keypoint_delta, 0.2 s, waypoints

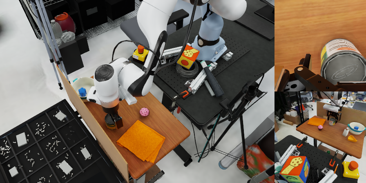R -114 903 499, 1 100 2, 52 1 -86, 87. Camera 939, 0 81 59, 100 0 0

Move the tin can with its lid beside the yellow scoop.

R494508495499500493494499500
